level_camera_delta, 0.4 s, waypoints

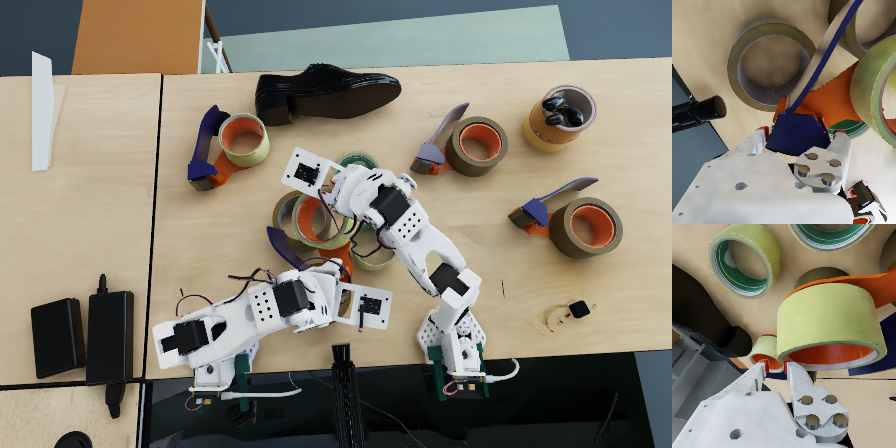R 1 531 193, -38 82 41, -40 26 -88, 13. L 5 570 54, 27 96 9, 19 -14 97, 53. Camera 696, 2 96 26, 100 -2 0

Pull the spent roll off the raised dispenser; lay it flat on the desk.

R502504502502499502501 L500502500500499500460
